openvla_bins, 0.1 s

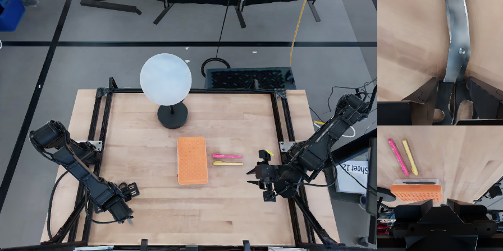R 232 199 868, -68 28 68, -1 92 -39, 25. L -289 315 979, -2 39 92, -91 38 -17, 32. Camera 1033, -1 -41 -91

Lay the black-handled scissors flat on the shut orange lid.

128 128 128 128 128 128 84 128 122 115 128 128 128 0
